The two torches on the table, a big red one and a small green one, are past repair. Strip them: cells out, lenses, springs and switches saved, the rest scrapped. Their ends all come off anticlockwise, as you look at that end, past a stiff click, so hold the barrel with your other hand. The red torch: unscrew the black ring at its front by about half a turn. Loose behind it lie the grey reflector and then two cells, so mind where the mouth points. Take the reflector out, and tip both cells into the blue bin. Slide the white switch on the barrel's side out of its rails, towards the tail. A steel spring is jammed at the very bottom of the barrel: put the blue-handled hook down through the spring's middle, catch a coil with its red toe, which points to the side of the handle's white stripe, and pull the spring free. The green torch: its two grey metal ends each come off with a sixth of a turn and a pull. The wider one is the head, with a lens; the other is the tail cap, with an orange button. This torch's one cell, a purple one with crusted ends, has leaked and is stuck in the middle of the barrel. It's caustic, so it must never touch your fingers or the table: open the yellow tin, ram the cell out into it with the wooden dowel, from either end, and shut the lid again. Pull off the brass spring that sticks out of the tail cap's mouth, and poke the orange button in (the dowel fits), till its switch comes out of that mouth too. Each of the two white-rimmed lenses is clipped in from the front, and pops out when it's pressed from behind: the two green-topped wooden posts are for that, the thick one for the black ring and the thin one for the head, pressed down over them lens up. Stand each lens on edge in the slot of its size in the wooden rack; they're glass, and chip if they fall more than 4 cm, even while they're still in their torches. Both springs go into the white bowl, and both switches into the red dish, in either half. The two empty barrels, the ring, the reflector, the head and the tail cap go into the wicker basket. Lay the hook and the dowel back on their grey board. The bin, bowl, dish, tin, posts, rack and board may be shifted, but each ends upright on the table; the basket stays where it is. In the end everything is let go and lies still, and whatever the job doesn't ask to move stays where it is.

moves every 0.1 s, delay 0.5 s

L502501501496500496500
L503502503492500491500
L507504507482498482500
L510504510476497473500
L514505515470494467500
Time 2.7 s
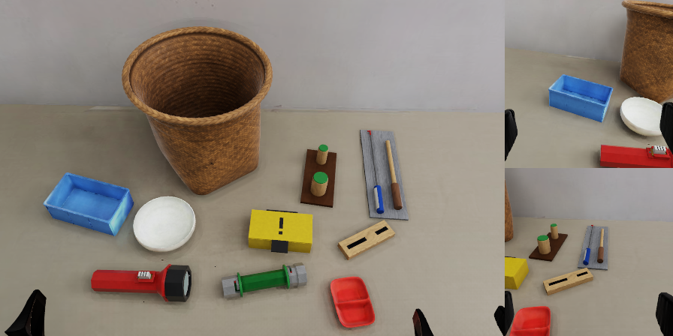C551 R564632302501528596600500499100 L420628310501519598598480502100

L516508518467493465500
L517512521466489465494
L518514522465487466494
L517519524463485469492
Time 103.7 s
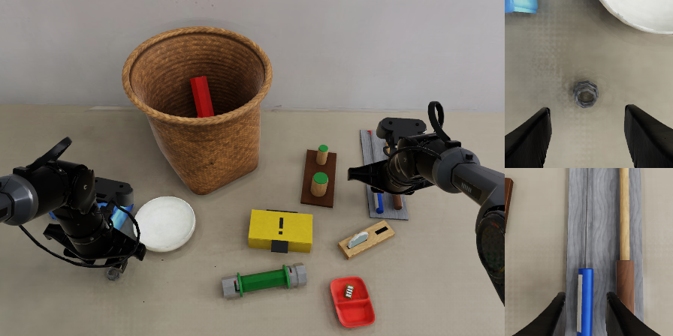C551 R564665377507591541599497489025 L438670339499600500597501476051

L498526502
L499523503
L499518503
L500510503
L500504503
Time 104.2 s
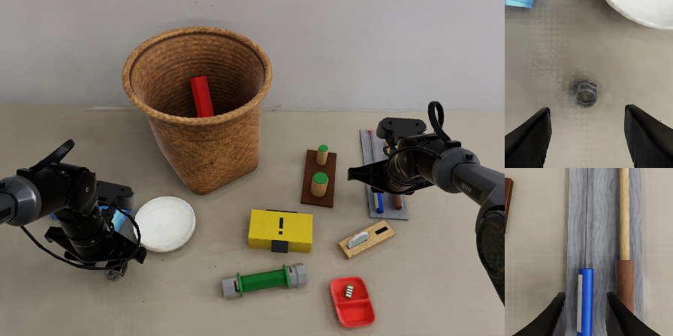C551 R564665377507591541599497489025 L438673338498600498597501476051

L500501503
L500501503
L500501502502499500480
L500501502502499500480
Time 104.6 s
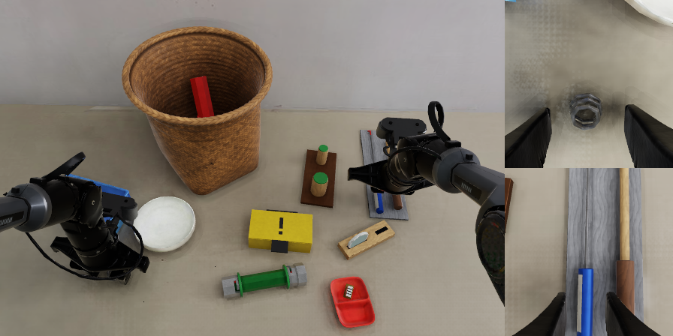C551 R564665377507591541599497489025 L437680337498600498597501476051

L500500502501499500483
L499499502501500500492
L499499501501500500487
L499499501501499500490
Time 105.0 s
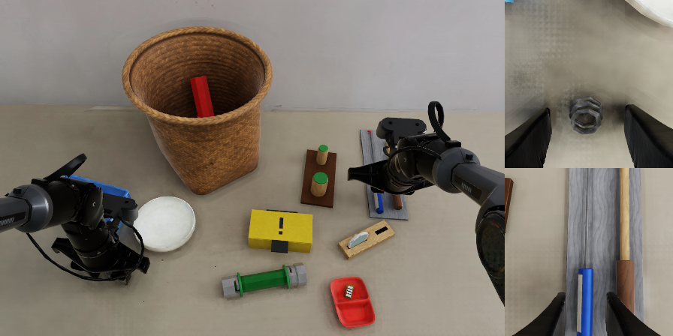C551 R564665377507591541599497489025 L438681338498600498597501476046

L500499501500499500493
L500500501500499500493
L500500501500500500493
hold
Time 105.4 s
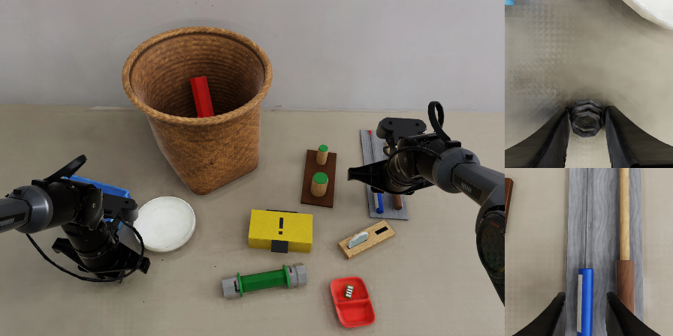C551 R564665377507591541599497489025 L438681338498600499597501476024

L500491500
L500482500
L503467507502498498490
L507455514504497496490
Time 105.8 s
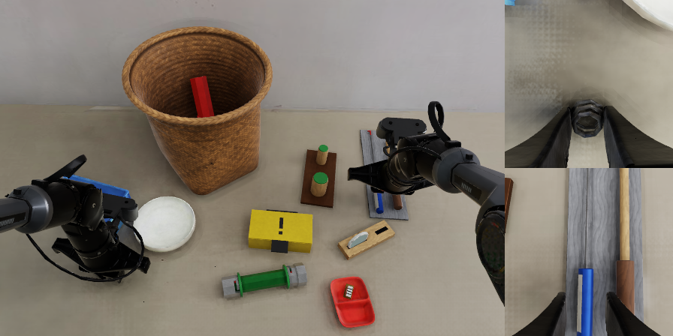C551 R564665377507591541599497489025 L438681338498600499597501476023

L512460527509501497490
L516469535512506498490
L526483540514513499490
L536491543515518500490
L545499540513516498490
L549503535510511496490
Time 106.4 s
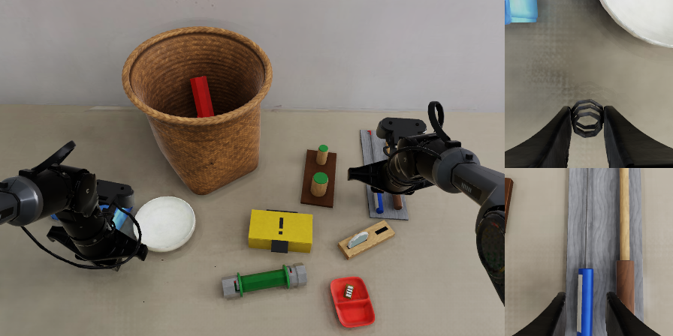C551 R564665377507591541599497489025 L438672341500600502597501478022

L538512524507506496490
L528520516504503496490
L516525508502501497490
L510526505
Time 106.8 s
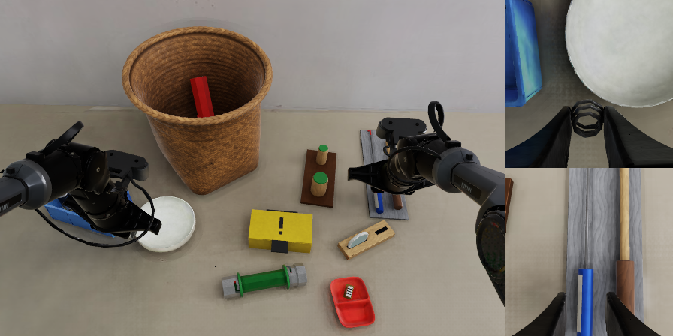C551 R564665377507591541599497489025 L447667354503599516595502468022

L507516502
L506509499
L505503498
L505501498
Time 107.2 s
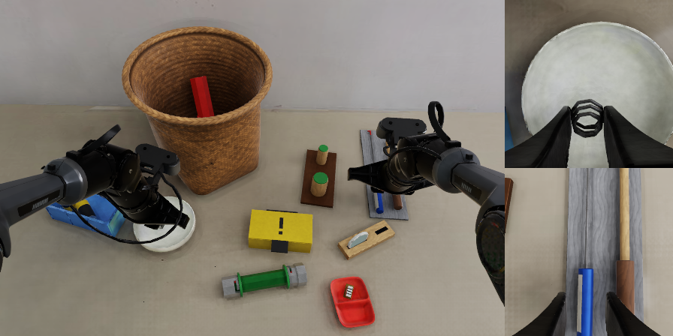C551 R564665377507591541599497489025 L457672361508597523592502461022

L505502498
L505501498
L504501498
L502501498
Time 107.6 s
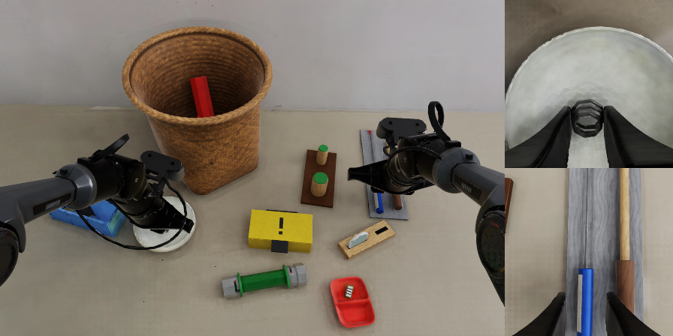C551 R564665377507591541599497489025 L458676363509597524592501461022

hold
hold
hold
hold
L500500500500501501514
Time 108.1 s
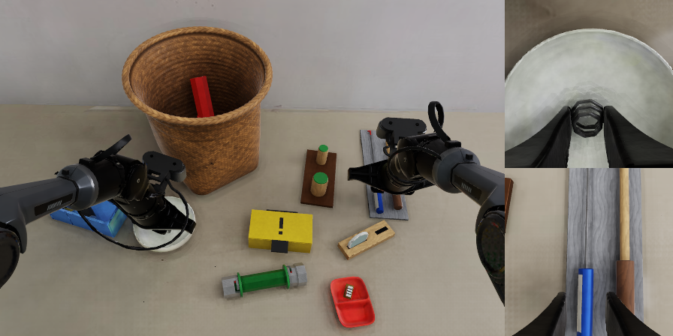C551 R564665377507591541599497489025 L459676362509597524592501461022

L500500500500501501513
L500492500500500500508
L499484500
L500475492498502501500
L502466485496504502500
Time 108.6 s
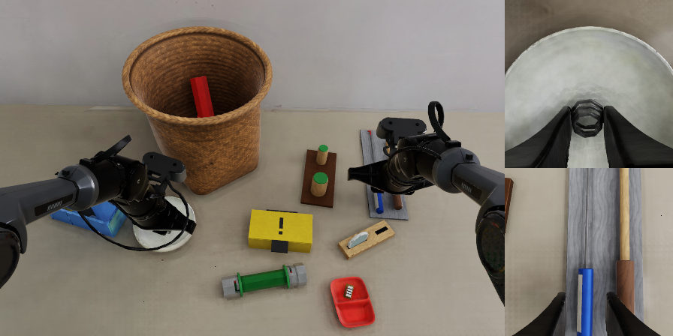C551 R564665377507591541599497489025 L459677362509597524592501461022

L509471470493512504500
L515480456491519506500
L529484453494530507500
L539485453496537508500
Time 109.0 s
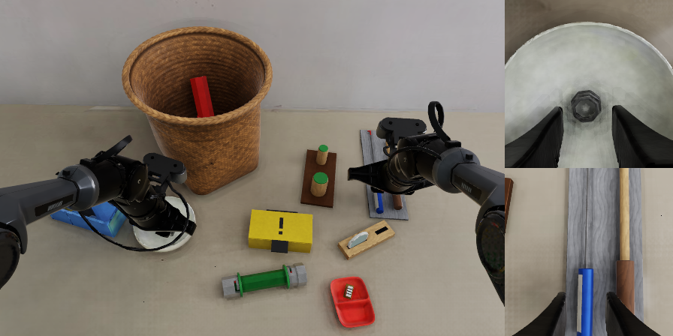C551 R564665377507591541599497489025 L459676361509597522592501461034

L551481466502541505500
L558477477507542503500
L564478488509540500512
L567481492508537498512
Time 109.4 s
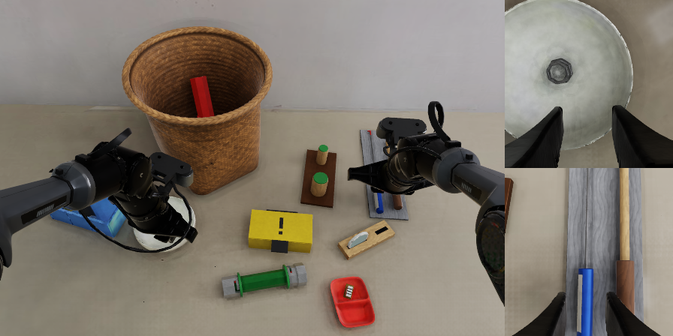C551 R564665377507591541599497489025 L463669351507599514586501449034

L562497491502531499514
L555510487497525500509
L539516486493517501506
L526516487493511501500
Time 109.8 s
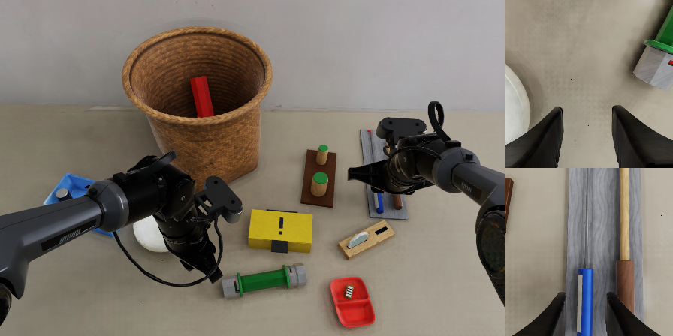C551 R564665377507591541599497489025 L481665339509599511556504417037

L512508493495506501500
L505501497498503501500
L502497499
L501496500
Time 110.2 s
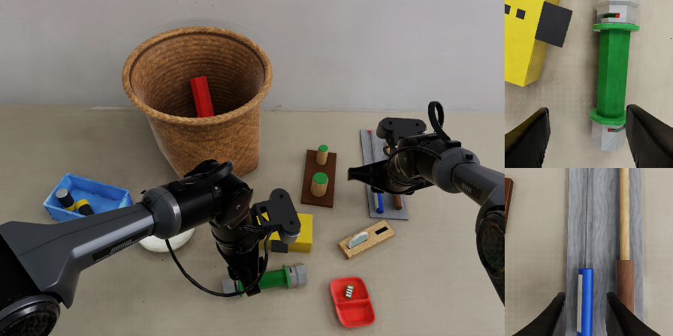C551 R564665377507591541599497489025 L501665335515598510525506403053

L501496500
L500497500
L500498500
hold
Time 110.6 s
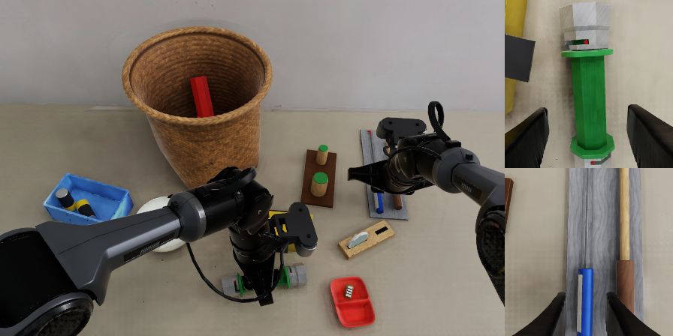C551 R564665377507591541599497489025 L506669332514599504519501402054

hold
hold
hold
hold
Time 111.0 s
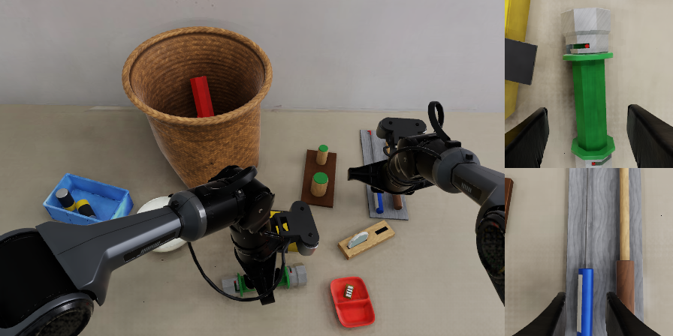C551 R564665377507591541599497489025 L506668332514599504519501402054

L500507500
L501515500
L500525500
L500531499
L500528499
L500523499
L501513500
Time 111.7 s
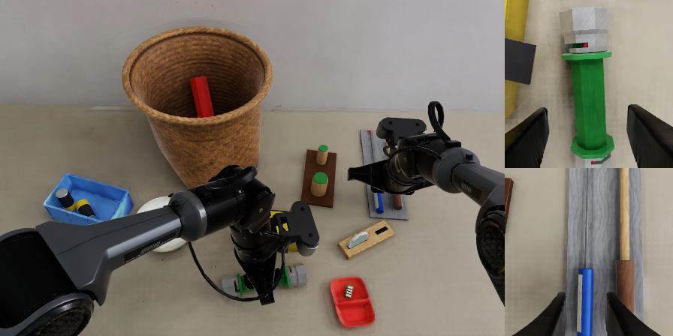C551 R564665377507591541599497489025 L506668332514599504518501402054

L500507500
L500504499
L500504499
L500503499499499499478
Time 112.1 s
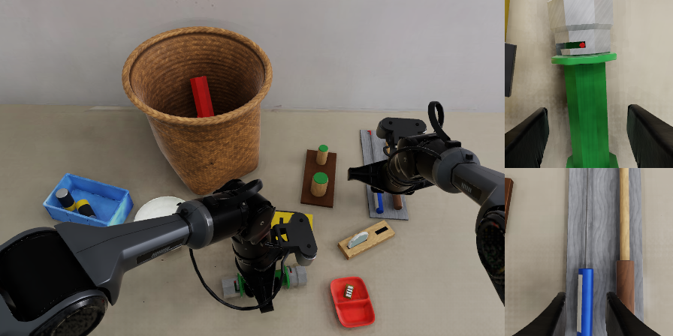C551 R564665377507591541599497489025 L506676332513599503518501402054

L500503499499499499478
L499503499499499500460
L499503500500499500466
L499502500500500500475
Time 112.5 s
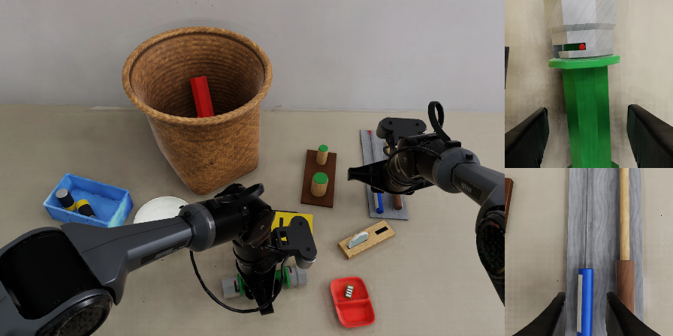C551 R564665377507591541599497489025 L506678332513599504518501402054

L499502500500500500475
L499502500500500500475
L499502500
hold
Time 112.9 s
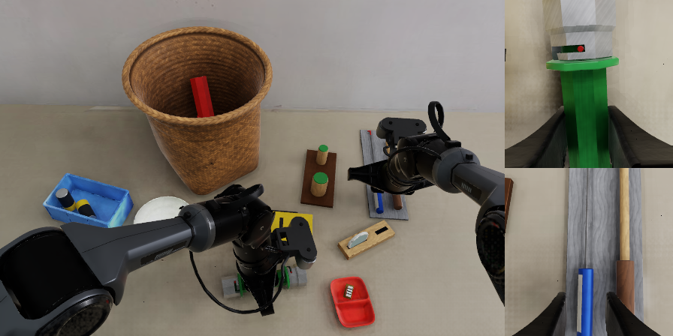C551 R564665377507591541599497489025 L507678332514599503518501402026

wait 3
R496496495498504504500 L499494500
R492493491497508507500 L499486500
R481485479493516516500 L496471499499500500490
R472479470490523524500 L493456499498501499490
R460474460487527530500 L488449501496505492490
R452472454484528534500 L485448506495509485490
R448470452482526535508 L490457515496513474490
R445467452481524535508 L496466519497515467490
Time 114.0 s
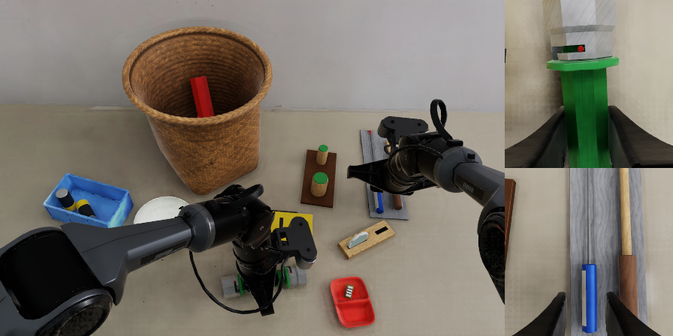C551 R563663375505592539599502484025 L506678332514599503518501402026

R444464453481520534510 L508467525500511462490
R445461454481518533506 L518463531503507459490
R447468458482513529509 L520463529504502465490
R450475463484510525507 L516467523503500473490
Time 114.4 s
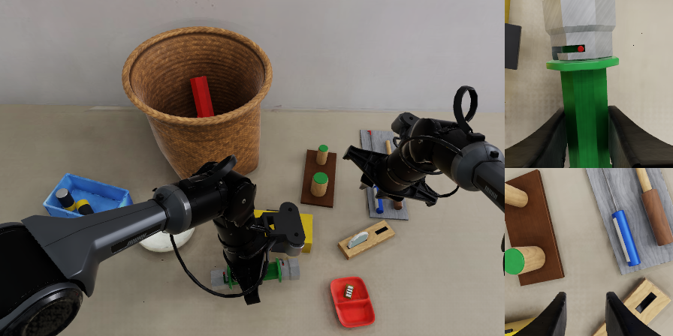C551 R552652366485594532583529453027 L502667331521598495512492401026

R459492474489505516514 L510476513502500485490
R467505483492502509511 L507482505501501492490
R480509489495500504505 L505485501501502496490
R490508494 L505486500501502496490
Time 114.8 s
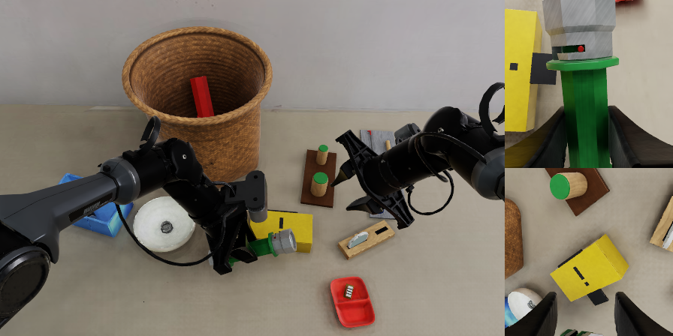C551 R536639354457587524554546430040 L504659339556582487498486401026

R495507496 L505485500501502496490
R498507497 L505485500501502497490
R498506497 L504487500501501497490
R498506497 L502491500
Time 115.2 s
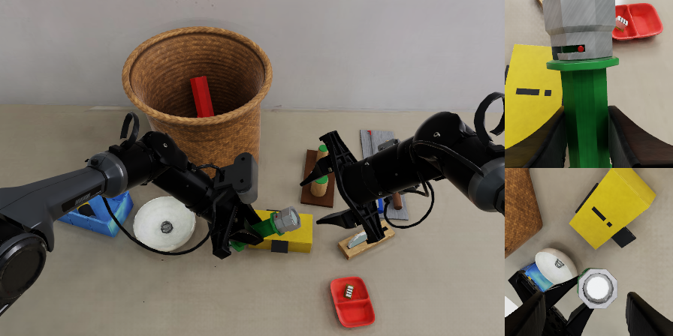C551 R524634348443580520540548422055 L506656344568573489498487401026

R498505498 L501494500
R499503499 L501495500
L500497500
L500498500
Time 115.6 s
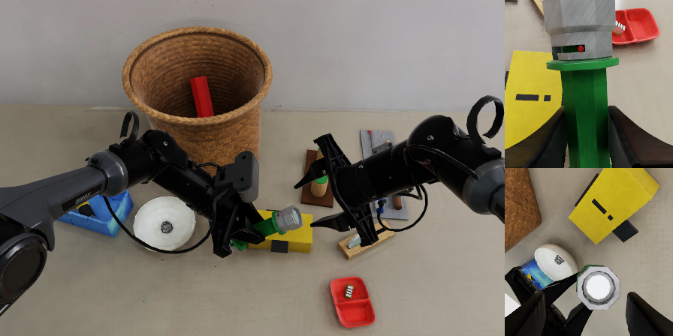C551 R522634347442579519540547421055 L507654343569571488497487401026

hold
hold
hold
hold
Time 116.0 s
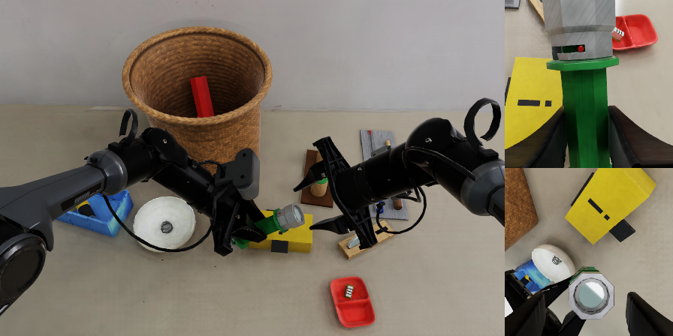C551 R521636346442580518539547421055 L508653343570570488496487401026

R497502499
R493504498
R490508498
R488511499
R489512501
R490512503
R494508503
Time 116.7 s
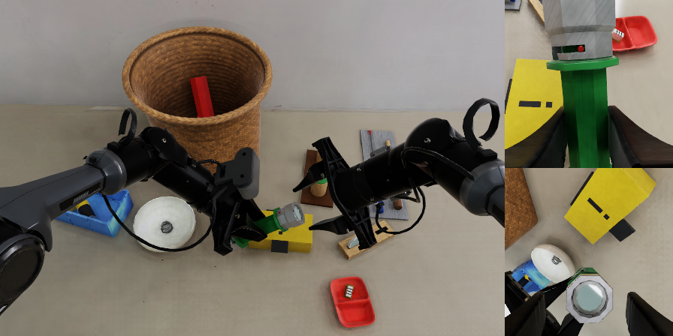C551 R521636346442580518540546421055 L508652344570570489496488401026

R498504502
hold
hold
R500501500501500499488
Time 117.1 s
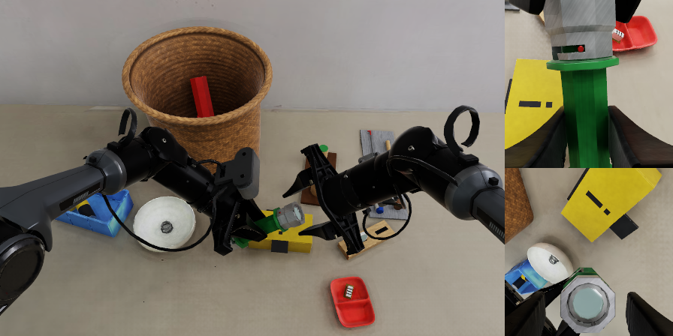C551 R517639346442580517540546421055 L508652344570570489496488401026

R501501500501499499488
R501500500501500499460
R501500500501500500460
R500500500500500500464
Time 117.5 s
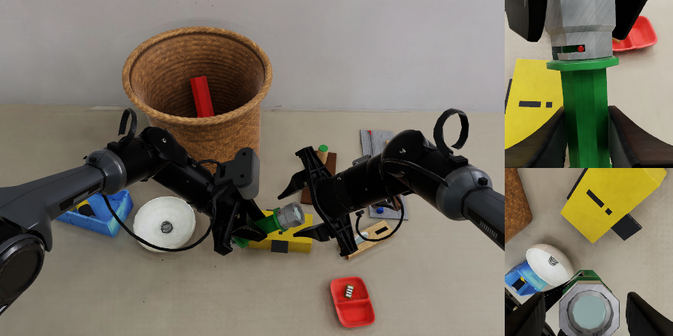C551 R516641346442580517539546420055 L508652344570570489496488401026

R500500499500500500464
R500499499500500500464
hold
R500499500506496500490
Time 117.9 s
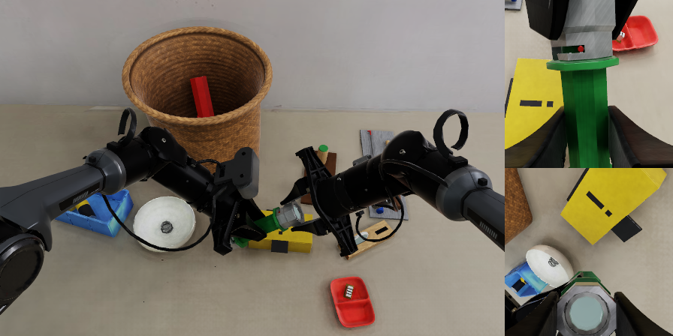C551 R516641346443580518539546421037 L508652344570570489496488401026

R500499500511492500490
R500499500518486500490
R500499500522483501490
R500498500525482501490
R500498500526481501490
R499498500526481501490
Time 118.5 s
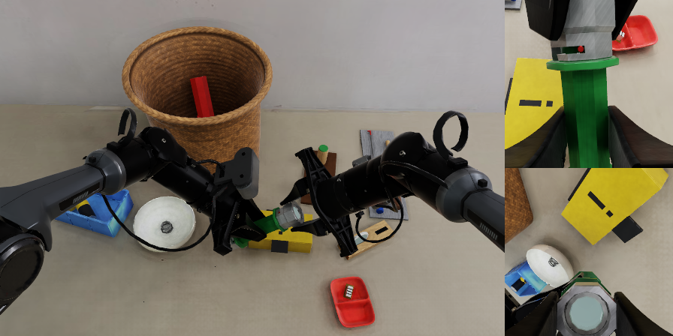C551 R516641346442579519541548423037 L508653344570570489496488401026

R500498501526481501490
R500498501526481501490
R500498501526480501490
R501498500524482502490
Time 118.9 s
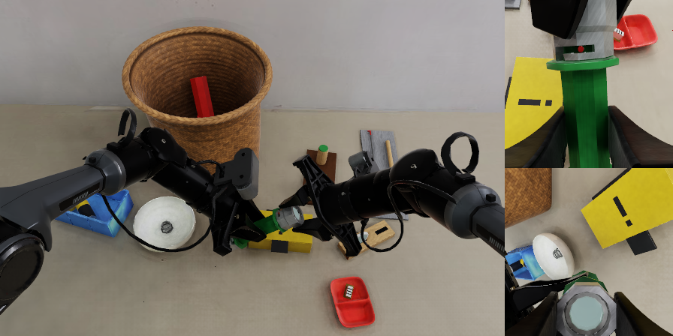C551 R515641346438574527553565445037 L508653343570570489496488401026

R500498500522483502490
R500499500518487502490
R500499500514489502490
R501499500510492502490
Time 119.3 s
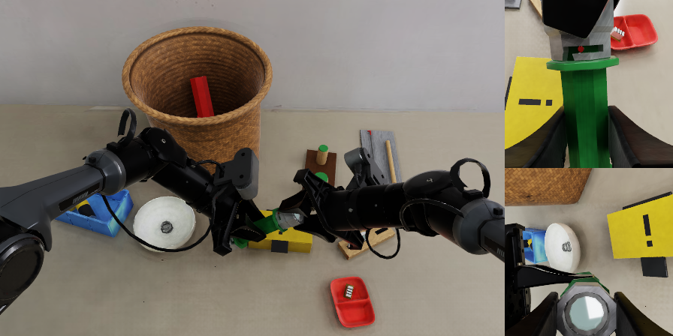C551 R515640346432566533561575474037 L508653344570570489496488401026

R502499500507494502490
R504497500504496501490
R506496500502497501490
R511492500502498501490
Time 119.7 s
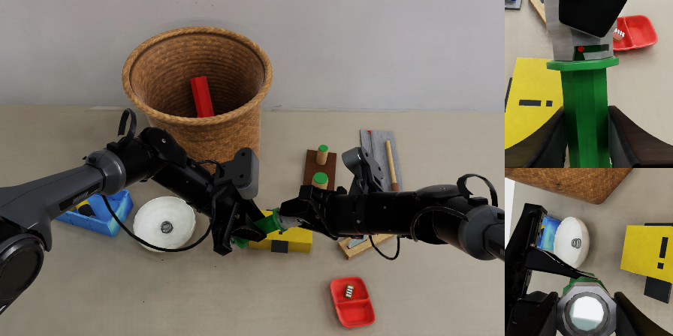C551 R515640345426557535563578507037 L508653344570570489497488401026

R516488501502498500490
R521484502503498500490 L498501499
R524481504503499499490 L496502501
R520483506504500499490 L494504502
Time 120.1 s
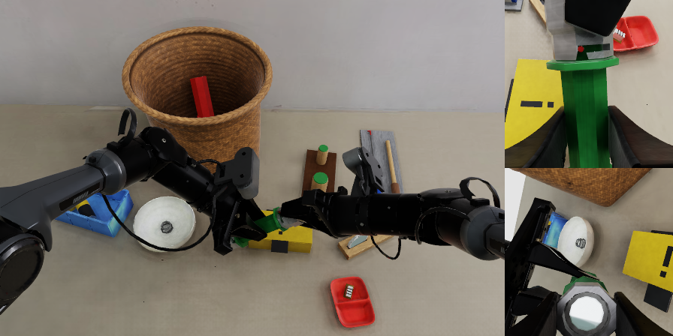C551 R515640345423554535561578515037 L508652344570570489496488401026

R515488507504501499490 L492506503
R506493504 L496505501
R502492503 L501504497
R501492502 L503503496
